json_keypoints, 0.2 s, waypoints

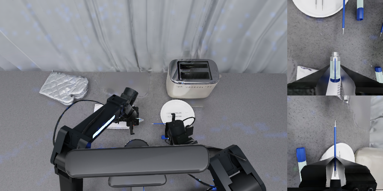R 341 -140 83, 67 16 -73, 74 -8 67, 3. L 368 8 105, 5 -28 -96, -100 1 -6, 18. Camera 70 -19 929, 47 -1 -89, -6 -100 -2
{"right": {"points": [260.6, -158.8, 169.9, 332.4, -139.3, 75.1, 349.5, -141.1, 90.4]}, "left": {"points": [361.6, 41.5, 220.1, 348.9, 8.2, 104.0, 386.7, 7.8, 106.1]}}

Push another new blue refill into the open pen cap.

{"right": {"points": [263.9, -148.7, 172.1, 342.4, -127.9, 83.2, 356.4, -129.4, 97.4]}, "left": {"points": [361.6, 41.3, 220.0, 357.7, 8.0, 104.4, 377.6, 7.7, 105.5]}}
